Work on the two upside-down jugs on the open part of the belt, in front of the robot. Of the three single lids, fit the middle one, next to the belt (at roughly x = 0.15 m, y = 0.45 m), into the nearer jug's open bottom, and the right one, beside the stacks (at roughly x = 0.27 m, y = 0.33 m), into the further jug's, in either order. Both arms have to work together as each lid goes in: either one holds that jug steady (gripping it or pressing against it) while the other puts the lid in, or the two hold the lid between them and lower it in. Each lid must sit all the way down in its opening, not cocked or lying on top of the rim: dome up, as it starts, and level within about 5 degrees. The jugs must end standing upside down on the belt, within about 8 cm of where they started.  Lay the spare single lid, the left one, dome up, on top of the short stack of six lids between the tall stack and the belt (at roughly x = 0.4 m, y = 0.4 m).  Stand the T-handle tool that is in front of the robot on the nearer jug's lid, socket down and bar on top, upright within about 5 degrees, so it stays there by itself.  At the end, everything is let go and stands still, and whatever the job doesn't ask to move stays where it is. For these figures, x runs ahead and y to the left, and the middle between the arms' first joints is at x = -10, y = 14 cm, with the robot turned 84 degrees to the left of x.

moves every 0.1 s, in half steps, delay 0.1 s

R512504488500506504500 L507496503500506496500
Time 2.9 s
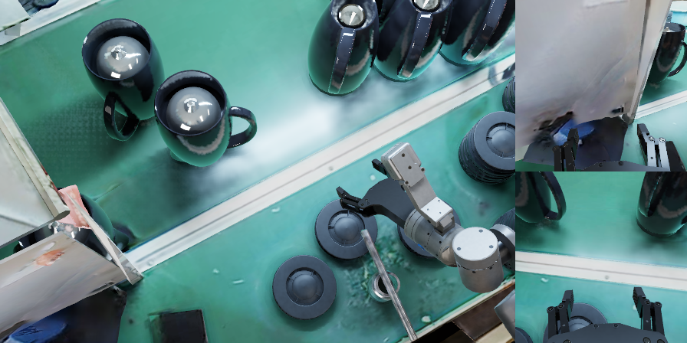C574 R541742318450560562579501562073e619688209 L435711231481528594598500520073e497656116

R522508477498510510500 L514490509500514491500
R539518458495516515493 L524484515498524486490
R549520452497522521493 L530482520497528483490e457506498
R535522461495514511495 L518490513497518492494e481514502
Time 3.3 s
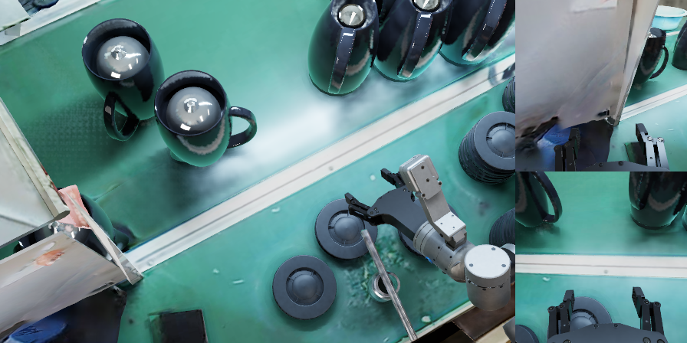C574 R547743312450554568584511553067e620684202 L441708234498530595599489505064e491656116

R535524461495514511495e515468472 L518486517498518490492
R541516459497520521495e517460468 L534482527495526482493
R547530445493522521493 L543480540492530483489
R544526448493522521495 L549482547492530483493
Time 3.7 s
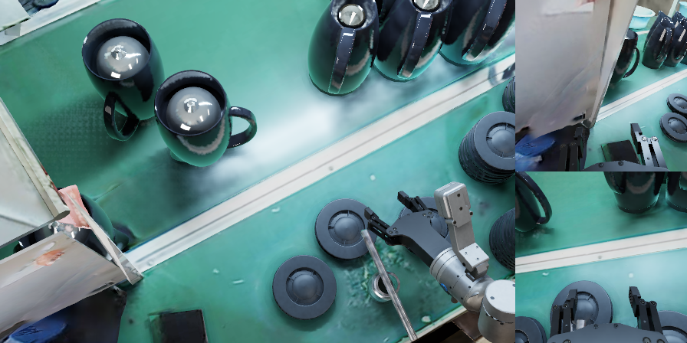C574 R555746305453550573588523542061e621676195 L446705239516533593597479491055e482657117

R539520458493520519492e510468478 L551486552494526489489
R534518465495518515494e521474492 L549492556495520491492
R524516467496514514500 L547494555495514491495
R520516470495514515495 L544500558497508497493
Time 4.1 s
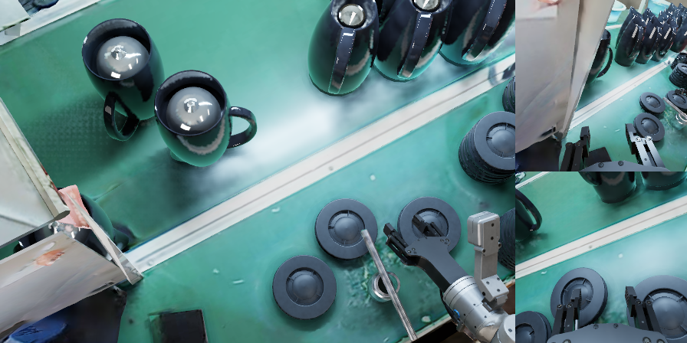C574 R562749298457546578589535529053e622671190 L456704250532535588593470478044e468661120

R521514472497514516495e511486496 L543506559497502501493
R523514473497516516500e518486504 L547508561497500501495
R511512481497508507500 L531502538
R508510482497508507495 L526502539503496503493
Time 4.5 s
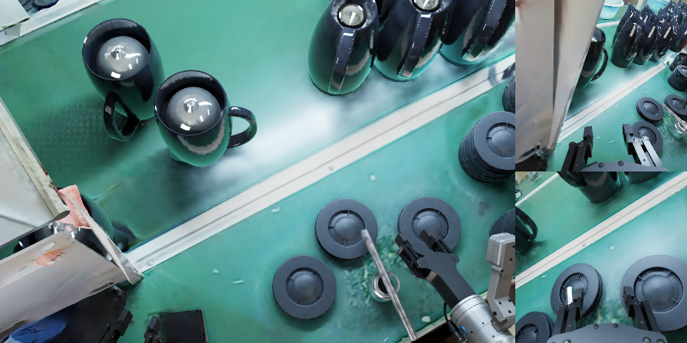C574 R565751294460543581587545519049e623669189 L464705260532536587593470478038e461666126

R515506483498512514495 L526512554501488507494
R517512477494514517500e512492503 L540510562502488505500
R519512478495514515495e516494508 L538508566505486509492
R515512478497514516495 L537508568504482511493
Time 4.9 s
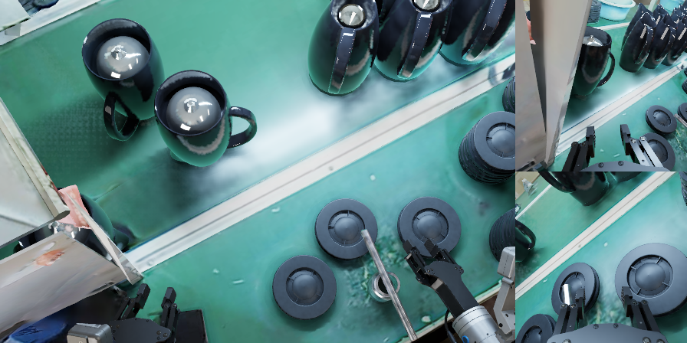C574 R569752291463540584583554510043e623668189 L468709271519538591597477489030e461675132

R511510481497514516500 L535504558503484508495
R512510484494514517495e505500503 L532494561504484511492
R514510484495516520495e510500507 L528492568502482514493
R509508484498512514500 L528488559502486510500
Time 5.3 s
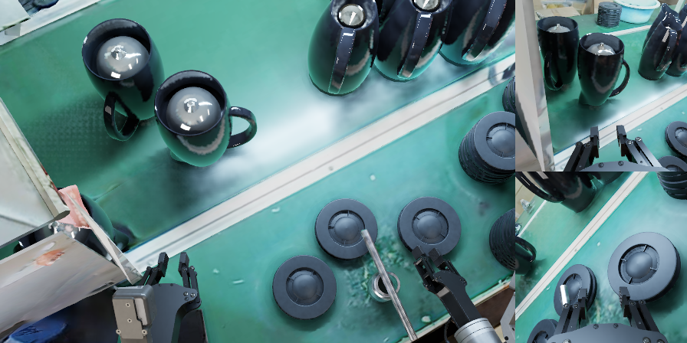C574 R572754288468538587576565500037e623668188 L473710284503538592599487503019e466688143

R508508488496510514495 L520480558501486507493
R510506492496514518495 L510474564498484508493
R511508490497514516500e507504508 L511466567499486506495
R512510492495514515495e512504512 L496468566499484502494
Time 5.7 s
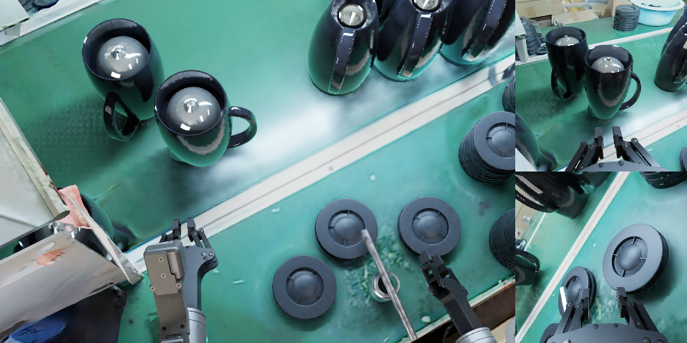C574 R575755286473536589568573491032e623668188 L475706295490539591599493514012e473699159

R506508496494510517495 L482474569497482497495
R508506497494510517500 L478478567498482495500
R510508498494512517500 L473486564499480493500
R511508501493514519500 L466496564500478491500
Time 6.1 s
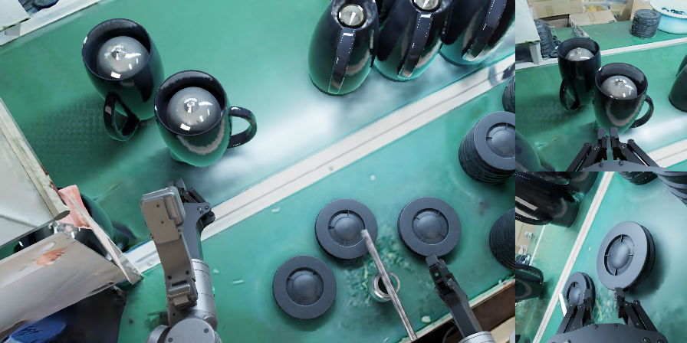C574 R576756285475537590557580483027e624668190 L470702308479542588596490527006e481704176

R508508502494512517500e510502511 L468500556500482491500
R509506504494512517500e516502514 L467506553501480489500e503500565
R504506502493510521500 L461512557501476487500e498496567
R502504501494508517500 L467508549500482491500
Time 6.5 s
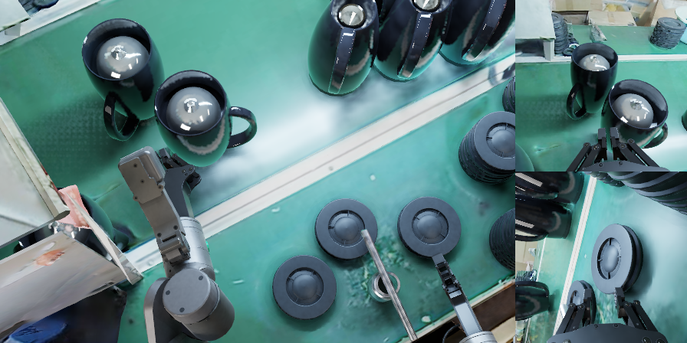C574 R578758286478538590543586473027e624669190 L463704319469544584589483542006e486705190

R505502504494510517500 L467512549501480489500
R506504505493514521500 L460516554503476488500
R505502504494510517500e508500506 L468516545502480490500e480490548
R505502504495510515500e511500509 L468518540502482490500e468488545
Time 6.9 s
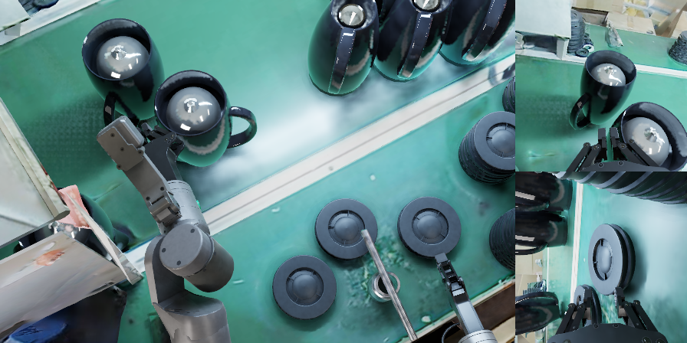C574 R580759286481540589529589466027e624669190 L457707329461546580580475554006e488703202

R500500504494510517500 L465516543503482495500
R498500504495508515500 L471518539502482492500
R501500503498506510500 L481510527501488494500
R504500502498506508500 L484508521500490496500e467490524
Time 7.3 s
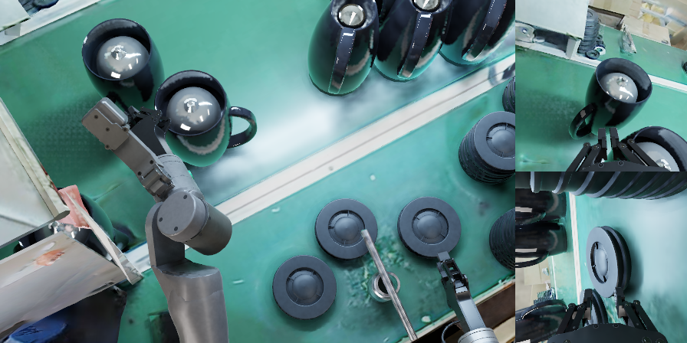C574 R580760287482542589519590462027e625669191 L451710336455547576573471562006e484701209

R502500501498506510500e507502508 L485508519502490496500e455488521
R502500501498506508500e511502509 L483506518503492499500
R497498503499502506500 L489506515501494498500
R497500503 L492506512501494498500e474490514
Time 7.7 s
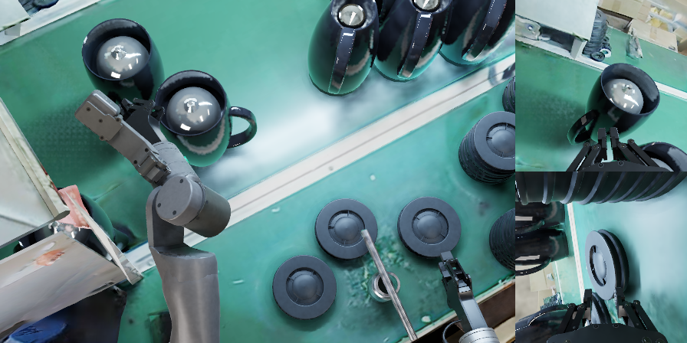C574 R581760287483542589512591460027e625669191 L448712339451548573568468566006e480699213

R497500501498502504500 L491504511e464490512
R499500502498504504500 L487502509500496500500
R499498502499504506500 L491502509
R499500502499502506500e509500509 L493504510501494498500e474488512
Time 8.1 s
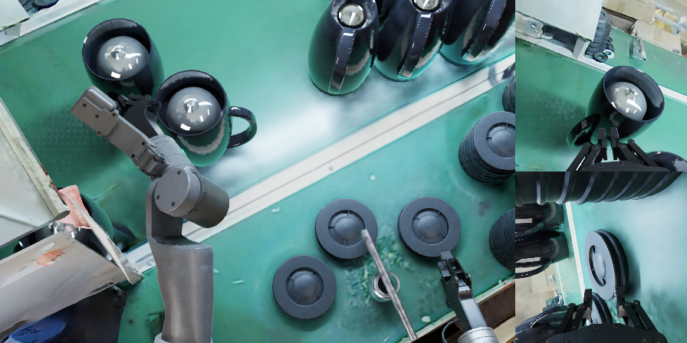C574 R581761287483542589509591459027e626669192 L447713341450548572566467568006e476697215

Re511500509 L495504506e465488510
L494498504
hold
hold
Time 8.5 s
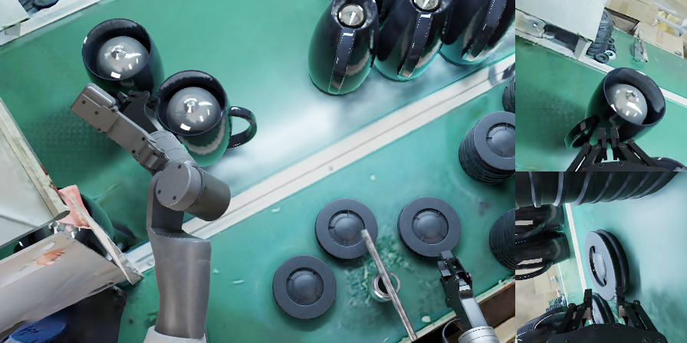C574 R581760287483542589508591459027e626670192 L446713342449548571564466569006e472696217

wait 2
R503504497
R508506497
R508510497
R507512499 Le471492500
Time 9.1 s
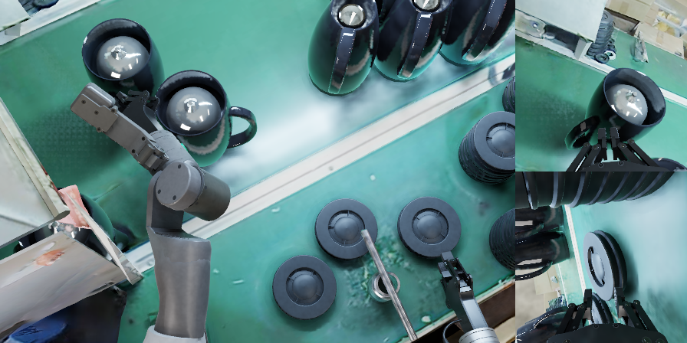C574 R581761286483542589508591459027e626670193 L446713342449548571564466569006e471696217

R504512502 Le467490500
R502508501 L496496500
R502508501
R500512500 L503504499
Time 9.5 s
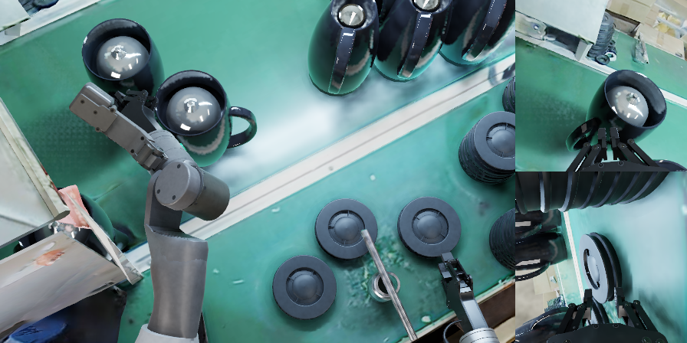C574 R582763287483542589508591459027e626671193 L446713342448548571564466569006e468695217

R500508500 Le475492502
R500506500 Le471490502
R500508500e505506509 L496496500
R500508500e504506511
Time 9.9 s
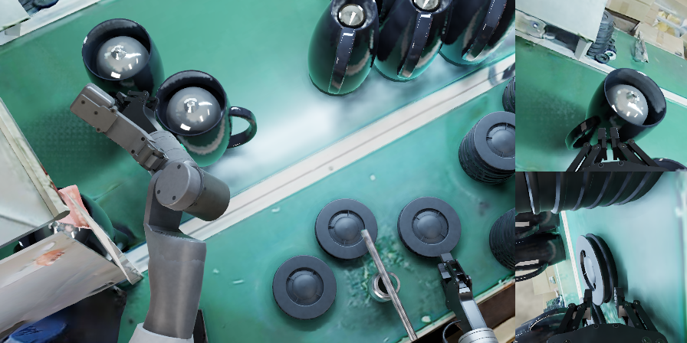C574 R582765287483542589507591459027e626672194 L446713342449548571564466569006e466694217

R497508501
R500508500
R500508500
R501510498 Le482492501
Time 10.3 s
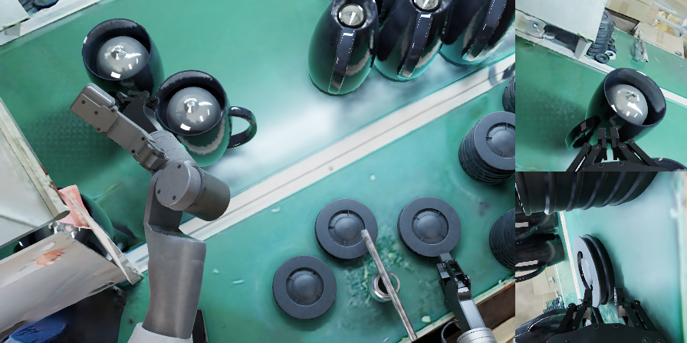C574 R582766287483541589508591459027e626673195 L446713342449548571564466569006e465694217

R500500500
R500500500500500500500 L500500500
L503504499
L504504500
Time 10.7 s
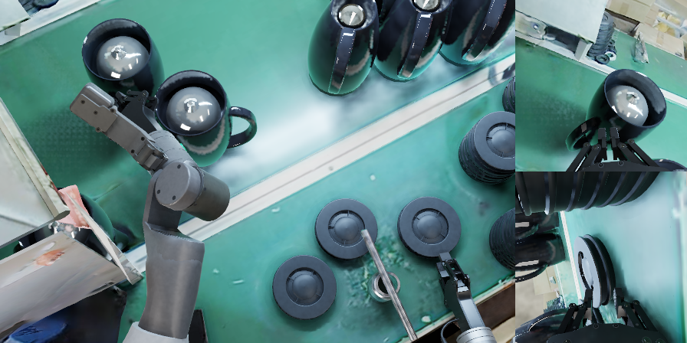C574 R582766287483541590508591460026e626673195 L446713342448548571564466569005e464693218

R497500505 L500516509
R498500510 L499526517
R498500510 L497526516
R500500509 L499516511
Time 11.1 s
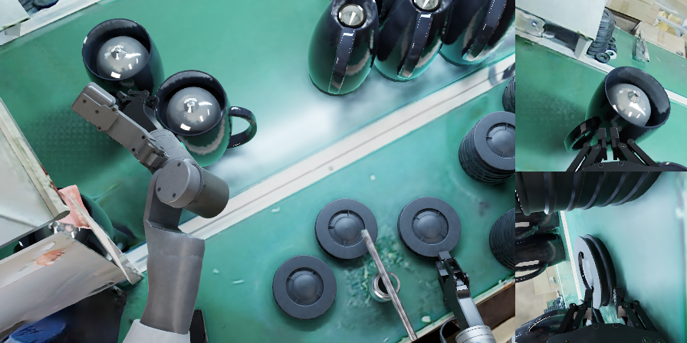C574 R581766288483541589508591460026e626674196 L445717344449548571564466569006e465693219

R500500509 L499512511
R500500509 L501512512
R501500507 L499510511
R501500507 L499510511e482486511
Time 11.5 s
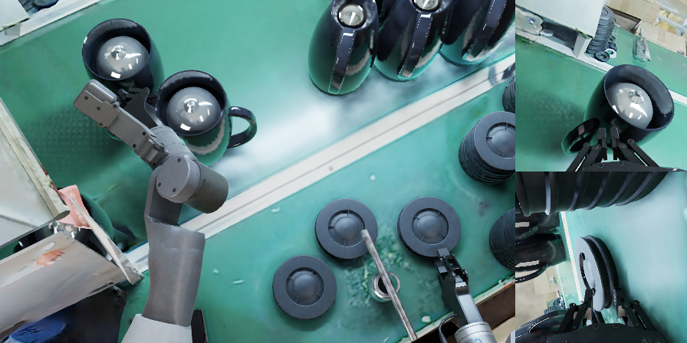C574 R581766289483541589508591460026e626674196 L445719346449548571564466569006e465692220

R501500507 L500508509e480484511
R501500507 L494502508
R500500509 L496502509
R501500507 L497500507
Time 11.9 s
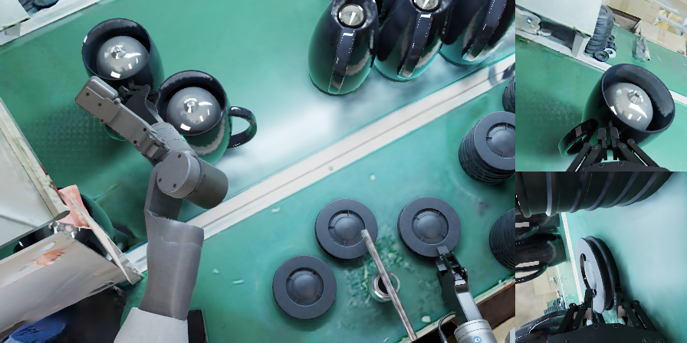C574 R581766290483541589508591460026e626675197 L445720348448548571564467569005e463690222

R502500505500500500474
R501500503500500500474
R501498503500500500485
R502500501500500500486
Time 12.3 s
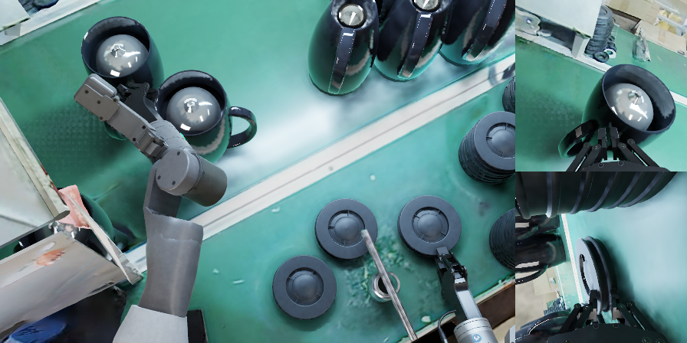C574 R581766291483541589508591459015e626675197 L445720348449548571564466569005e463690223

R502500501500500500486
hold
hold
hold
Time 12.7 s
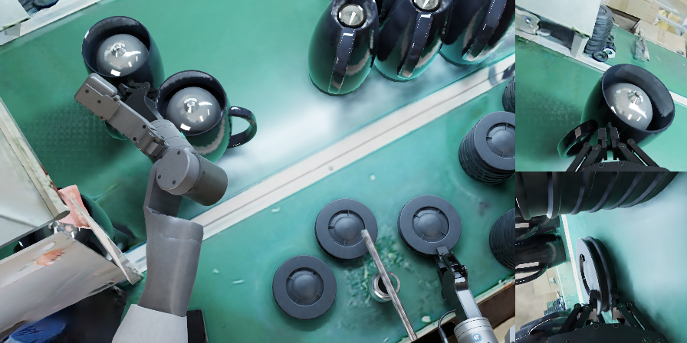C574 R581766291483541589508591459015e626674197 L445720348449548571564466569005e463689223

hold
R485482504500502500490
R471464506
R443436513502502501490
R429422520
R419414529501498503490
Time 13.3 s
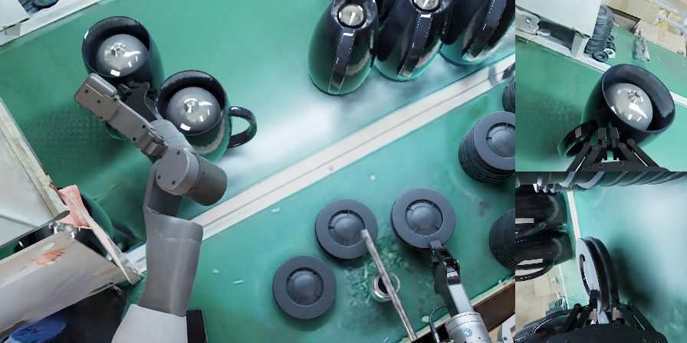C574 R572756294484542590509591459015e626674196 L445720348449548571564466569005e463689223

R421416534501496503490
R421420543501490503490
R419422551501486503490
R421424556503482503490
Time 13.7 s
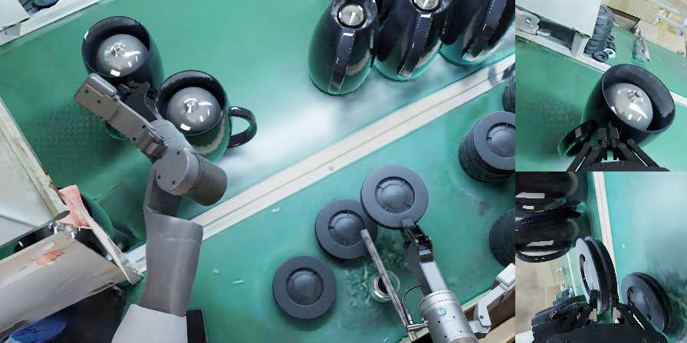C574 R557741302479543588511590458015e627676200 L445720348449548571564466569005e463689223

R421424561503480503490
R423428566504476502490
R424428570504474502490e493540558
R438438564504478502490e487536553
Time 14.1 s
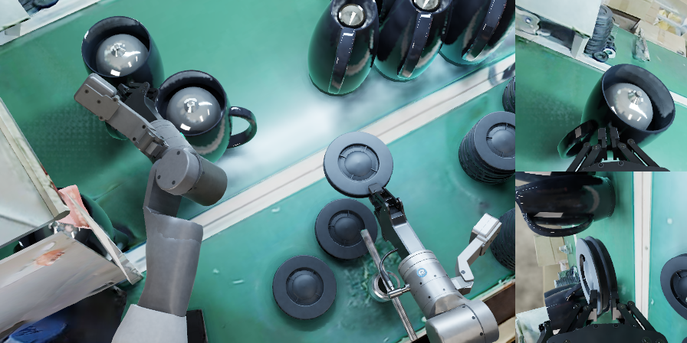C574 R542729313464544582518590460015e628683211 L445720348449548571564466569005e463689223

R451446559505484503490
R454456552504484502490
R472470533502490501490
R473468536504490502490
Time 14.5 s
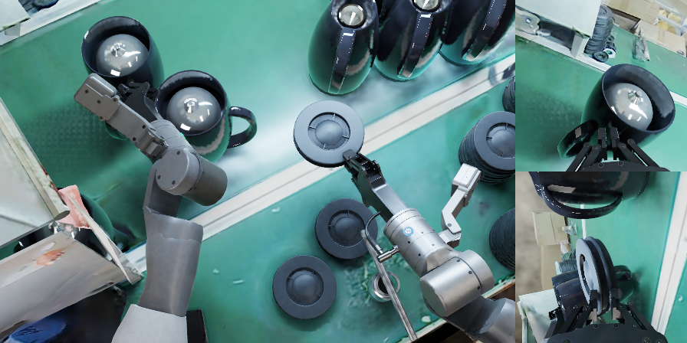C574 R534721323455542579521591463015e626688222 L445720348449548571564466569005e463689223

R463468542502484501490
R457460555503482499490
R458462558503484499490
R458460558504484502490e472522562
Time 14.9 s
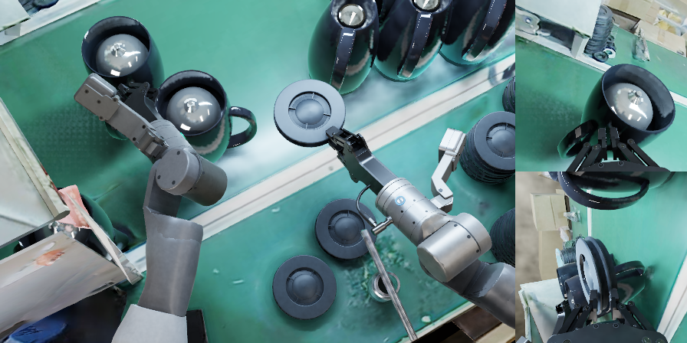C574 R525715331446543572525590466015e624692232 L445720348449548571564466569005e463689223

R458462558502482501490e469518563
R458464558502484501490
R455462559504484500490
R454466556503482499490
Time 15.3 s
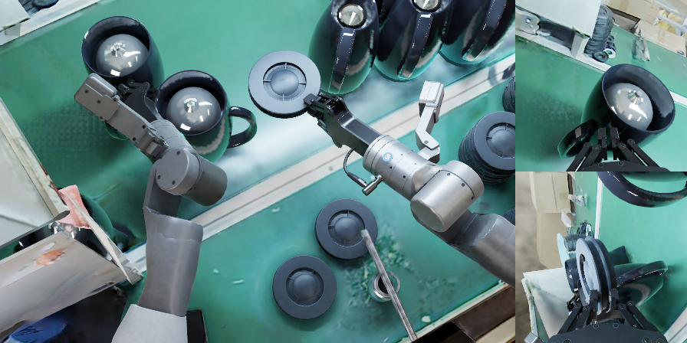C574 R516709341437542565529591469015e618695246 L445720348449548571564466569005e463689223

R453466555502482501490
R453468555502482501490
R452470553502482501490
R446474550502482501490
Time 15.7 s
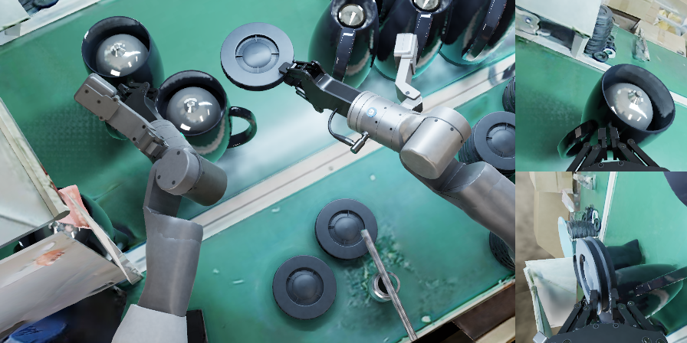C574 R507704351428542556533591474015e611694260 L445720348449548571564466569005e463689223

R442478546501482498490
R441480543500482500490
R435480536502480501490e441488557
R430486532502480501490e438484553
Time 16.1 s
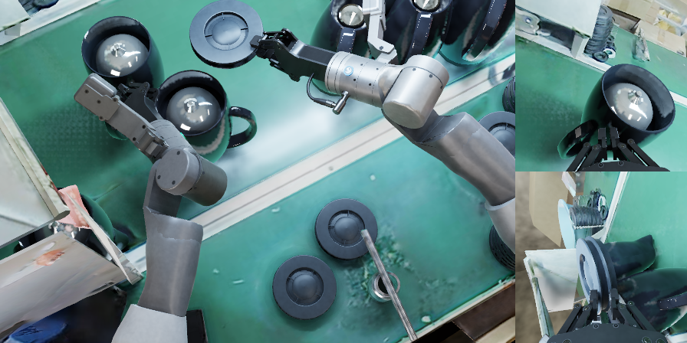C574 R495700359421542545537591479015e602692273 L445720348449548571564466569005e463689223

R429488529500482500490
R427492524500480500490
R424494516499480502490
R425498514499482502490
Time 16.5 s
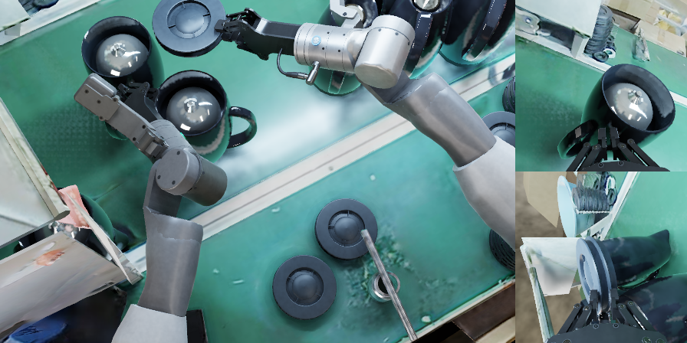C574 R481700364416542534539591484015e591687283 L445720348449548571564466569005e463689223

R424502507500482500490
R426506503501482498490
R432506500500484500490
R452504500500488500490
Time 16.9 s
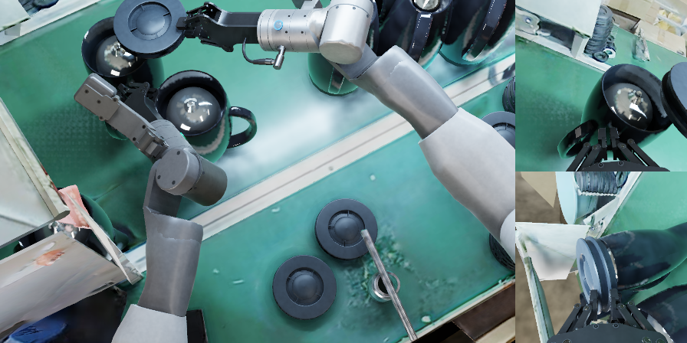C574 R467701365412542523540591489015e580681289 L445720348449548571564466569005e463689223

R461504498500492500490
R464506497500492500490
R466506493500492500490
R473504496501494498490
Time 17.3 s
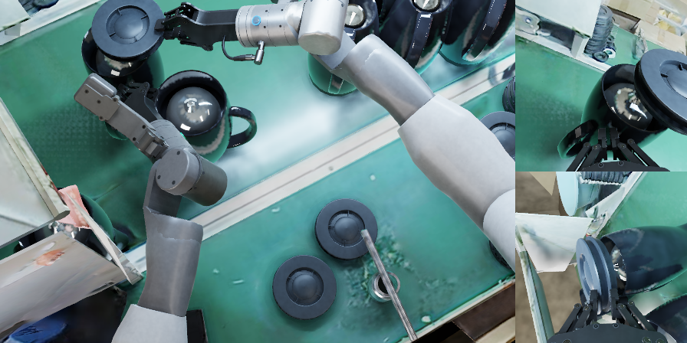C574 R461702364411542518541591491015e574677292 L445720348449548571564466569005e463689223

R478502496
R480502495500496500490
R483502494
R483504494500496500490
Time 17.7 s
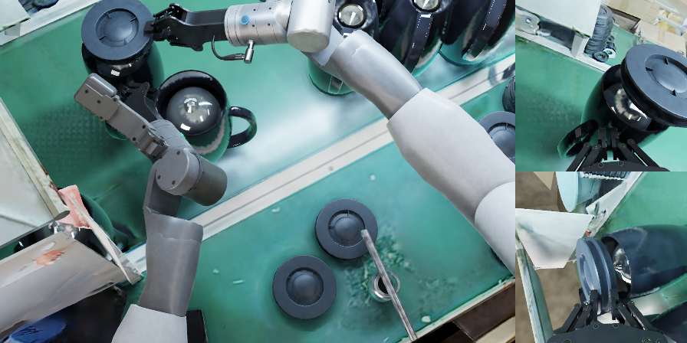C574 R457703364411542516541591492015e570675293 L445720348449548571564466569005e463689223

R481502493
R485502495501496498490
R490500498
R496500500
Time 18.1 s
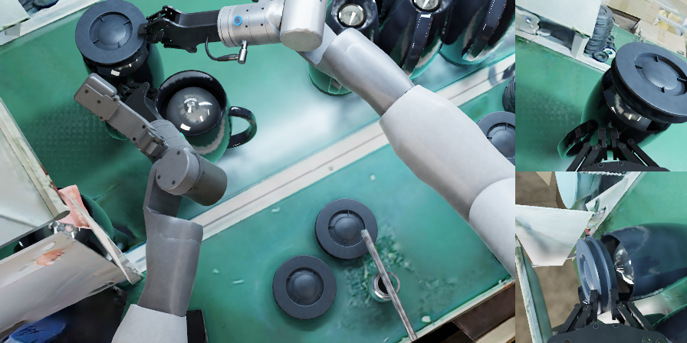C574 R455703363410542514542591493015e568673294 L445720348449548571564466569005e463689223

R496500498
R497500497
R495500496
R495500496
R497500497
